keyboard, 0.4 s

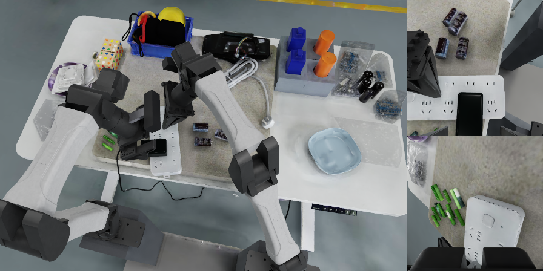R -108 763 383, -59 80 -6, 79 59 18, 0. L -159 737 316, 55 83 2, 9 -4 -100, 73. Camera 873, 0 91 42, 100 0 0

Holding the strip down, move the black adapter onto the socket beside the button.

R> a3 f16 k1 l1 L> d14 f20 w1
